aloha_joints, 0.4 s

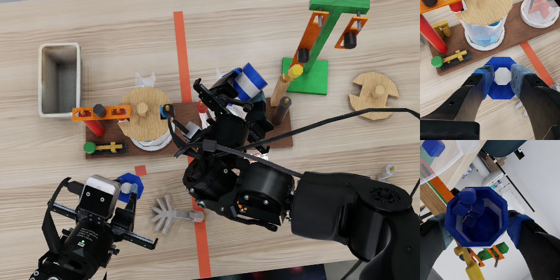R joints 41 16 -83 74 -30 31 -82, 382 -112 156, 83 -41 -37, 55 58 60, 44. L joints 15 -48 33 113 -32 13 16, 246 101 135, 71 -40 -58, -49 -87 0, 16. Camera 132 -15 817, 24 -4 -97, -15 -99 0
[0.259, -0.832, 0.579, 1.970, -0.563, 0.220, 0.281, 0.17, 0.711, 0.282, -1.448, 1.292, -0.521, 0.549, -1.427, 0.47]

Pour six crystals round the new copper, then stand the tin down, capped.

[0.259, -0.832, 0.579, 1.970, -0.563, 0.220, 0.281, 0.00, 0.610, 0.119, -1.451, 1.005, -0.785, 0.540, -1.476, 0.00]
